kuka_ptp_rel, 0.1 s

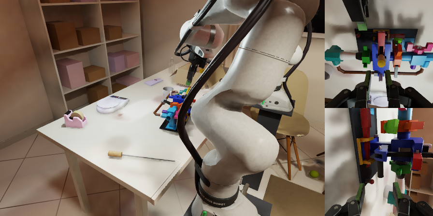R joints 51 22 22 -146 -116 111 75, 305 -61 78, 90 21 -37, 36 9 93, 49. L joints -124 19 69 -118 -8 131 116, 351 -4 238, 23 2 -97, -26 97 -4, 24. Camera -104 936 642, 49 -73 -48, -83 -55 -1

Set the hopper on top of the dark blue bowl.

R: PTP_REL {A1 -1.15, A2 -2.67, A3 -0.44, A4 -1.33, A5 -0.21, A6 2.70, A7 -1.16}
R: GRIP(65.1)
L: PTP_REL {A1 0.33, A2 -1.25, A3 -0.08, A4 -0.29, A5 -0.23, A6 0.09, A7 -1.04}
L: GRIP(24.7)
